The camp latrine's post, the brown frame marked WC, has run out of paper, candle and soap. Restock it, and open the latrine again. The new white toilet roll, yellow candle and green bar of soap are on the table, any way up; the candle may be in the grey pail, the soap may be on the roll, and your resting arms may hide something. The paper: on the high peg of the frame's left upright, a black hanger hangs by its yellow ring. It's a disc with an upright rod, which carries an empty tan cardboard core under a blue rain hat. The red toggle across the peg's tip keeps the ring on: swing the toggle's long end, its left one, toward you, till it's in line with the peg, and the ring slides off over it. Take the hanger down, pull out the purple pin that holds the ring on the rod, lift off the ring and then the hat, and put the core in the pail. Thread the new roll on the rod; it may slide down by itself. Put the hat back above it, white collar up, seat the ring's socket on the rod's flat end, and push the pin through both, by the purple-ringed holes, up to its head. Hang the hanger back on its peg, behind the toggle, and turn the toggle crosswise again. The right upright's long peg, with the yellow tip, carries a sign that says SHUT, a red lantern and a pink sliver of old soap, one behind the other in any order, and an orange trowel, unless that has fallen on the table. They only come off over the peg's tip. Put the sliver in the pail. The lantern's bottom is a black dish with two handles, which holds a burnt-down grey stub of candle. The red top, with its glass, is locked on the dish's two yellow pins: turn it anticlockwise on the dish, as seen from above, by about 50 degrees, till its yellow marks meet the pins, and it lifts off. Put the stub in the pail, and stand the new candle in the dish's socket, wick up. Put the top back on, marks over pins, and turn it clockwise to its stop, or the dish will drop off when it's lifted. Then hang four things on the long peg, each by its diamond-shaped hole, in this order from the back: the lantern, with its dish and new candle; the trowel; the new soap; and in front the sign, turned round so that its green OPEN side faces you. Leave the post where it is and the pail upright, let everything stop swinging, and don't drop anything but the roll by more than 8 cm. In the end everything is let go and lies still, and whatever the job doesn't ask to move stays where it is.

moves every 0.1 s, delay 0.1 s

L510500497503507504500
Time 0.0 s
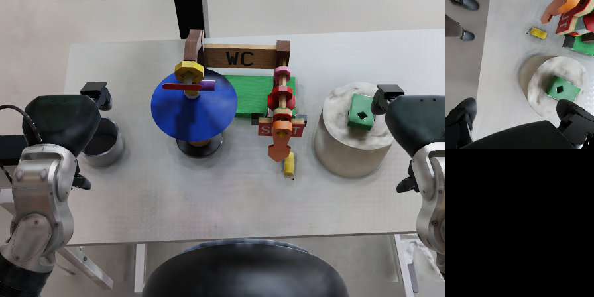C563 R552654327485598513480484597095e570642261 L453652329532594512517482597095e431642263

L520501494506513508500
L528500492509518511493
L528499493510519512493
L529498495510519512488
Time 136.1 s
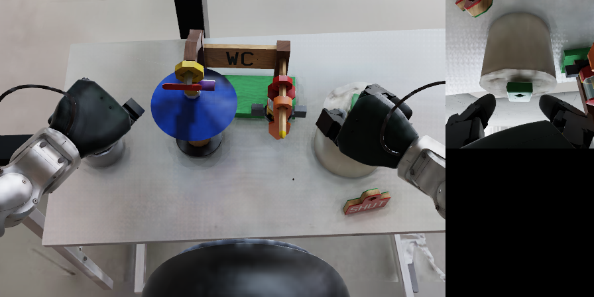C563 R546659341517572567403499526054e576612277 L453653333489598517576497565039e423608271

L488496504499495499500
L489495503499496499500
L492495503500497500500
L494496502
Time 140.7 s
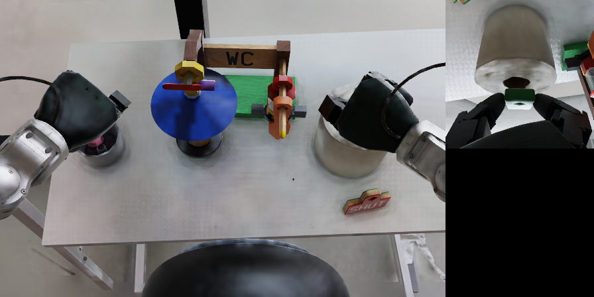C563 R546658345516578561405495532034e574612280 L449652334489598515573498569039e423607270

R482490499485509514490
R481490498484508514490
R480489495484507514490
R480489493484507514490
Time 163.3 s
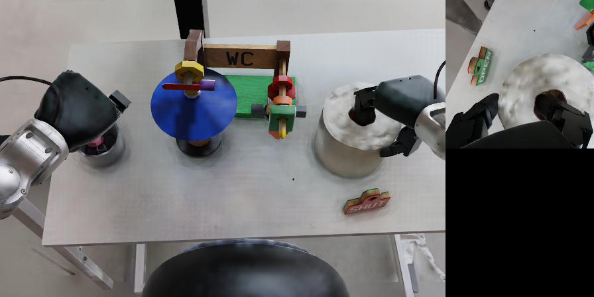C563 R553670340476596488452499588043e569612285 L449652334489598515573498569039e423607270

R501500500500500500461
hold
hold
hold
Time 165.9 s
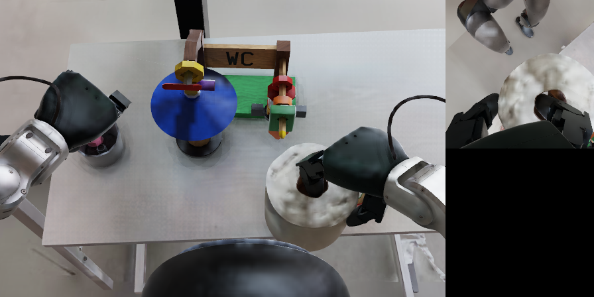C563 R530656307484596478424502565042e577598271 L449652334489598515573498569039e423607270

R474518508503492500490
R475514511503492500490
R484512514503495500490
R487510514502496500490
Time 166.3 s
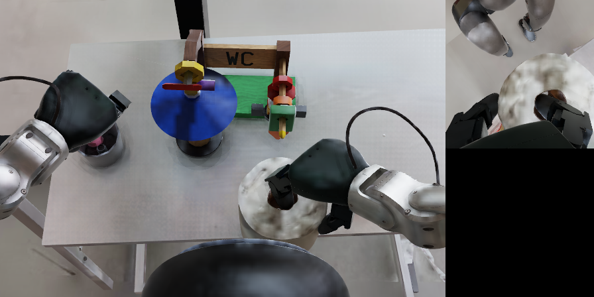C563 R522663308487596477418503558042e574604279 L449652334489598515573498569039e423607270

R486509513502495501490
R487506511502496502490
R491503507501497502490
R494503503501497501490
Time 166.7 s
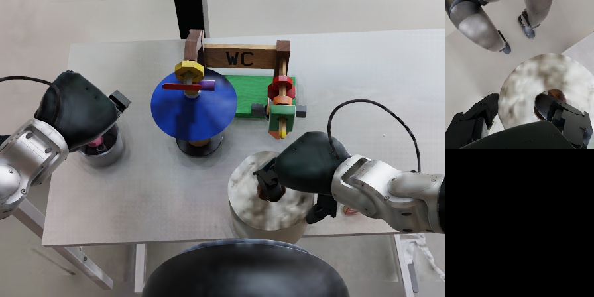C563 R519667312488597477417503555042e571607284 L449652334489598515573498569039e423607270

R496505501501497501490
R496507500501497501490
R496507500
R496504499
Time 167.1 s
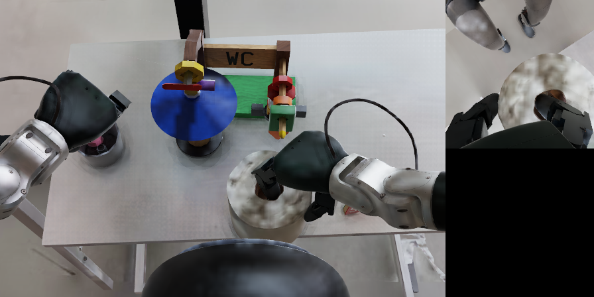C563 R519669313489597477416503554042e570608285 L449652334489598515573498569039e423607270

R496504499
R496505498
R496505497
R497503496
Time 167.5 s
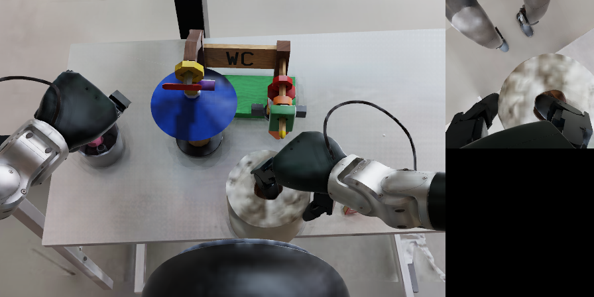C563 R519670314488597479416501554042e569609286 L449652334489598515573498569039e423607270

R497502496
R497502496
R498502496499499500517
R497502496499499500517
R498502496499499500513
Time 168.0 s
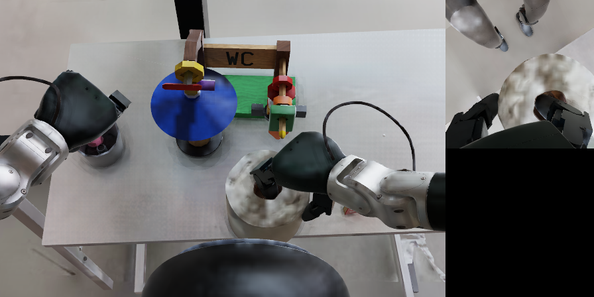C563 R518671314488597479416501554043e569610286 L449652334489598515573498569039e423607270

R499501498500499500509
R499499499500499501507
R499499499500499501506
R499499499500500501505
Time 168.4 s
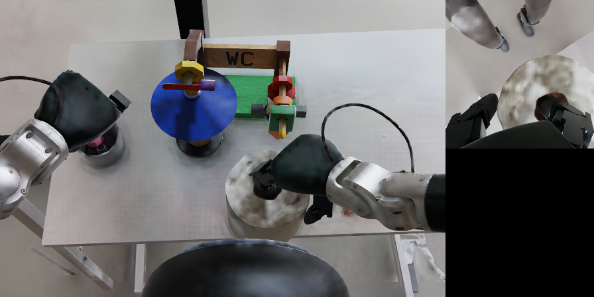C563 R518671313488597478415502553048e569610286 L449652334489598515573498569039e423607270

R500499501501500500505
hold
hold
hold
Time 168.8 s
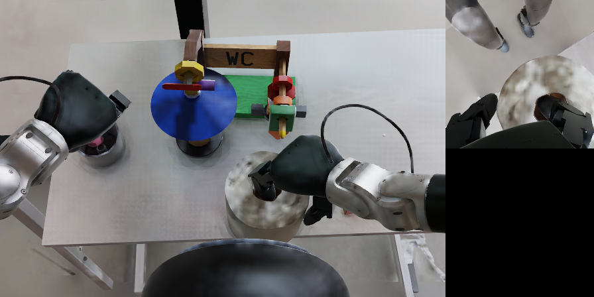C563 R518671313488597478415501553049e569610286 L449652334489598515573498569039e423607270

hold
R499490501 L508488499499505500500
R498481502 L516476499498510500500
R498473501499501501500 L526466500497516500507
R499470499498502502500 L530464500496519500507
R499475499494506507500 L530467502497521500510
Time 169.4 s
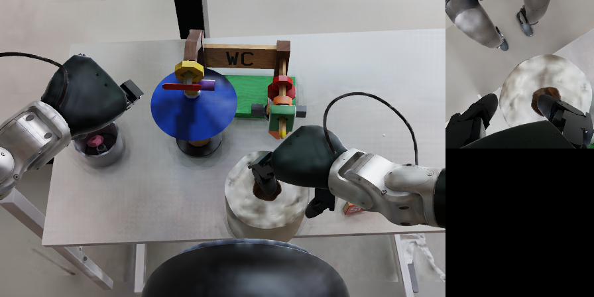C563 R518664314488597479415501553049e570606285 L455643335490598515581499558040e424604272

R498480499490509512500 L530471503497521500510
R497488500492507510500 L519482502498514499508
R498491501492509511496 L520485505499514499511
R498493502490511512500 L526484508500517499510
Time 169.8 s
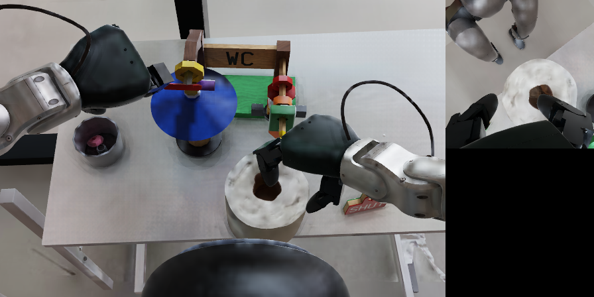C563 R518658314476593473420497560049e572604282 L465634336493599515592501538045e427602278

R499492503489513515495 L535485514501521500511
R499491504489513515500 L532490517501519501509
R499493504493510511500 L521495513501513501508
R499493504492510512494 L518503514500511502507
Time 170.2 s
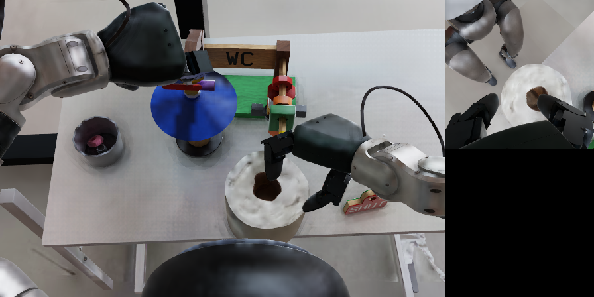C563 R518656314458585467430493571048e574605280 L477630340498598517599500514050e435602287

R500493504492511513494 L520508516500512502506
R501493503493509511500 L517507514500510502505
R500492503493509511493 L506510512500506503505
R501493503492510512494 L504513510500506503505
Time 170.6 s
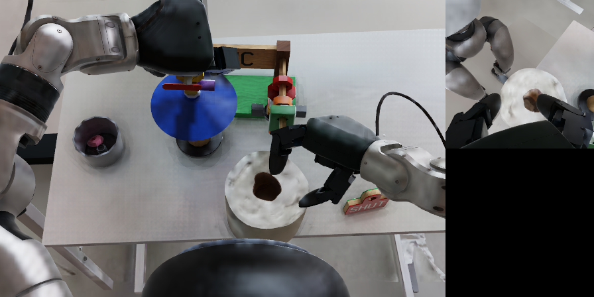C563 R518654314444575466439491579043e575606278 L485632345499598518600501500051e445602294

R501494503493509511500 L506513508500507503505
R502492503492510513493 L499507505500503502505
R503491503491512515494 L497501503500500501505
R504491503489514517494 L499499501500500501505
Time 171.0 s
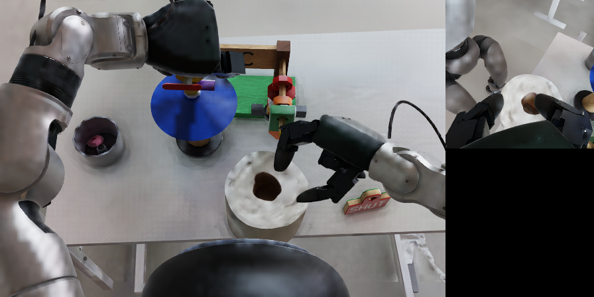C563 R518653315431564466450491586037e576607276 L487636347498598517600503494051e450603297

R503490503489514517500 L500499501500500501505
R504490503490514517500 L501499500500500501505
R505490503490514517500e505506490 L500498500501500501505
R503493502493509512500 L501498500500500500505
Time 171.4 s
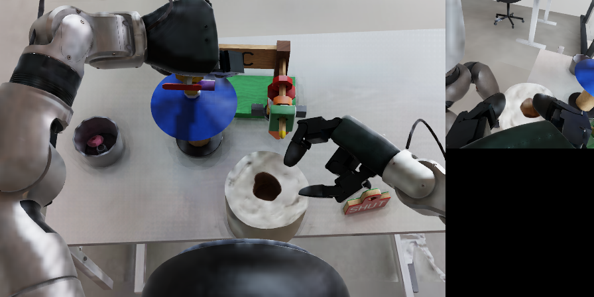C563 R520651315415545472467495594033e578608273 L486636347497598517600504495051e451603297

R502491503494509512500 L501498500500500499505
R502490502493509514500 L502499499500501499505
R503493501493508512500 L500500499500500500505
R502495501497505507500 L500500500500500500505
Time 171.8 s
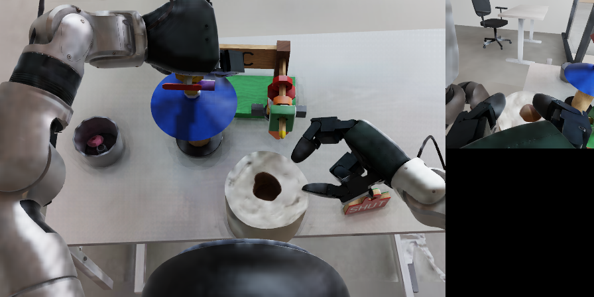C563 R521649315407530479478499598033e579609271 L486635347497598517600504494052e451602297

R500497501499502502500 L500500501500500500505
L500501500500500500505
L499501500500500500505
L499500500500500501505
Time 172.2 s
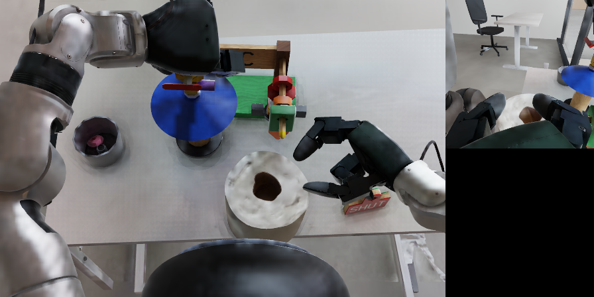C563 R522648316405527481480500598033e579609270 L486635347497598517600504494052e451602297

L500501500500500500505
L500501500500500500505
L500500500500500500505
L499500500500500500505
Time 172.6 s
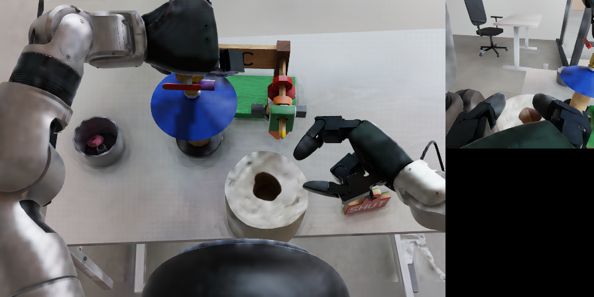C563 R522648316405526481481500598033e579609270 L486635347497598517600504494052e451603297

L500500500500500500505
L500507500500500500505
L499513500
L499513497
L498509494
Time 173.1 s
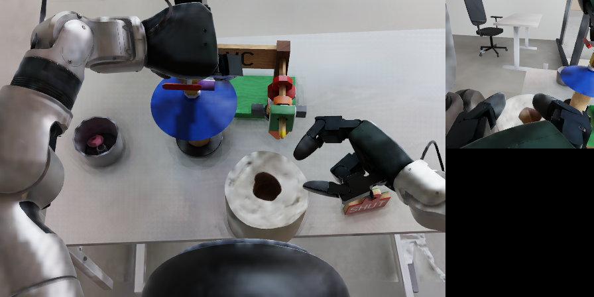C563 R522648316405526481481500598033e579609270 L486639347497599517600504495052e449604297

L499503489
L502499486
L506497484
L509498483
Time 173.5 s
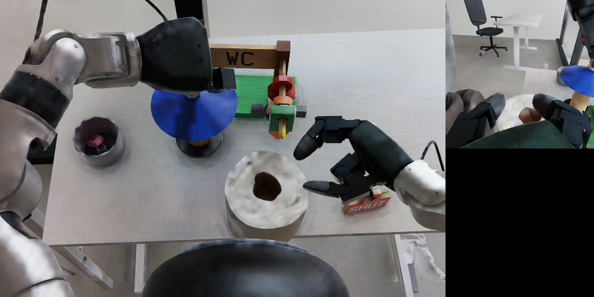C563 R522648316405526481481500598033e579609270 L483641344495598517600506496052e444605294

L512498484500502497500
L515497484500502497500
L516497487
L517496488
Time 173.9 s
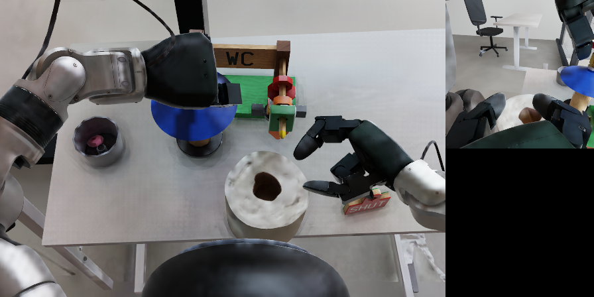C563 R522648316405526481481500598033e579609270 L486641339495598518600506495053e440606292

L515497491
L513497493
L508498496
L506498497
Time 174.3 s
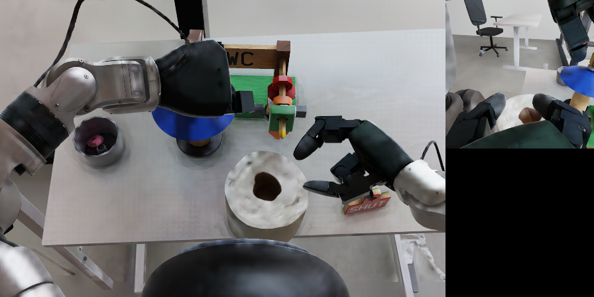C563 R522648316405526481481500598033e579609270 L489641336495598518600506496053e439606292

L502497500499501497500
L497497502499502497500
L491497504
L486497506
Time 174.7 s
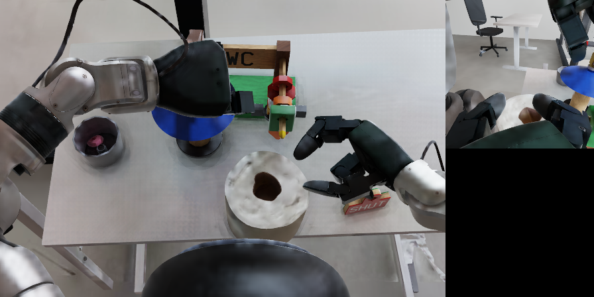C563 R522648316405526481481500598033e579609270 L489640336497598517600504494054e439606292

L488498505
L490498508
L493498510
L493498511
